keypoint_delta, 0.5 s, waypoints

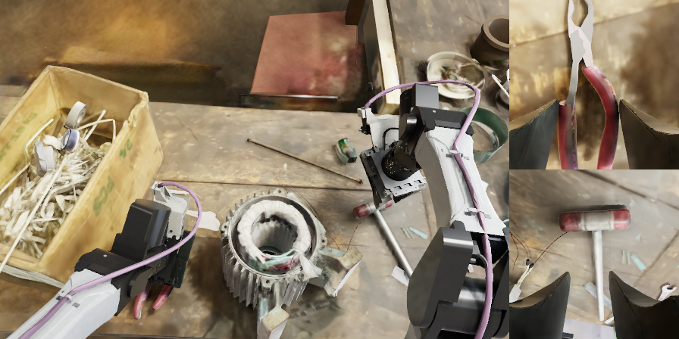R 274 742 345, -6 99 15, 95 1 32, 39. L -156 804 229, 14 87 47, 96 -1 -28, 60. Camera 839, 2 88 48, 100 -2 0

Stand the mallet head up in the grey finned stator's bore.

R509532497512503478502503481 L499515497459500511538500488
